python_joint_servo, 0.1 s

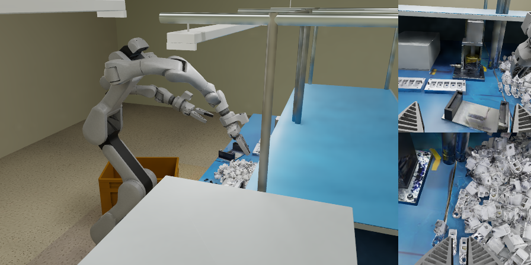R joints 53 2 -132 -81 164 2 -50, 626 73 96, 54 -1 -84, 8 -99 6, 18. L joints 127 -15 -6 -163 2 16 -17, 337 260 199, 93 0 -36, 1 -100 2, 119. Camera 993 -1658 848, -33 88 -34, 94 35 0
right.servo_j([0.927, 0.043, -2.299, -1.408, 2.855, 0.026, -0.866])
right.gripper.move(0.018)
left.servo_j([2.219, -0.267, -0.106, -2.843, 0.037, 0.275, -0.296])
left.gripper.move(0.119)

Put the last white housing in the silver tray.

right.servo_j([0.856, 0.051, -2.260, -1.320, 2.840, 0.014, -0.864])
right.gripper.move(0.019)
